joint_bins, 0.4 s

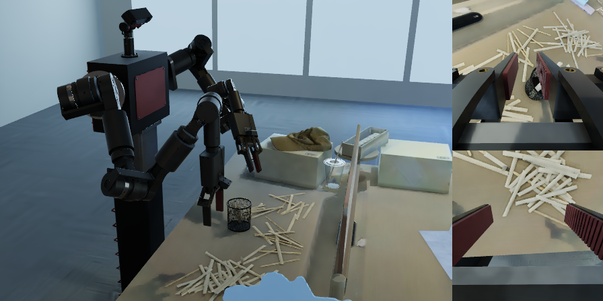R joints -69 60 127 -110 45 143 16, 446 -434 181, 0 2 -100, -1 -100 -2, 86. L joints 39 97 -50 -100 -15 82 -49, 460 -68 208, 46 -57 -68, -61 -76 23, 24. Camera 943 -1675 885, -32 88 -34, 94 35 0

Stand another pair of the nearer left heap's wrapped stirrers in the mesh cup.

128 128 128 128 128 128 128 255 119 128 121 128 122 145 117 77
